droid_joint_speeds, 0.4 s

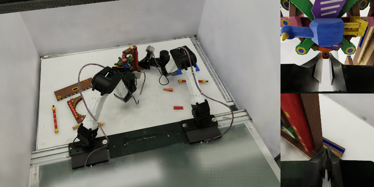R joints 11 140 70 67 -50 -2, 511 -77 47, 49 87 -4, 87 -49 0, 0. L joints -47 129 55 74 -57 90, 425 91 116, 98 18 0, 0 0 -100, 14. Camera -595 162 1148, 61 -14 -78, -22 -98 0

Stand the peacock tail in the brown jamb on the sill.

[0.00, 0.00, 0.00, 0.00, 0.00, 0.00, 1.00, 0.00, 0.00, 0.00, 0.00, 0.00, 0.00, 1.00]
